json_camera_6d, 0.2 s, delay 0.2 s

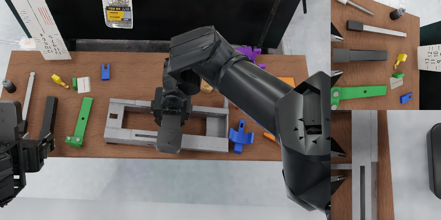R 10 26 885, -5 42 91, -99 -10 -1, 29. L -294 69 836, 1 -26 97, 100 1 0, 45. Camera 936, 0 -42 -91
{"right": {"position": [0.010, 0.026, 0.885], "rotation": [-0.089, 0.904, -0.418, -0.995, -0.103, -0.011], "gripper": 0.029}, "left": {"position": [-0.294, 0.069, 0.836], "rotation": [0.009, -0.967, -0.255, 1.000, 0.010, -0.004], "gripper": 0.045}}

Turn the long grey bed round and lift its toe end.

{"right": {"position": [0.009, 0.031, 0.888], "rotation": [-0.083, 0.902, -0.423, -0.995, -0.097, -0.012], "gripper": 0.000}, "left": {"position": [-0.294, 0.069, 0.836], "rotation": [0.008, -0.967, -0.256, 1.000, 0.010, -0.005], "gripper": 0.044}}
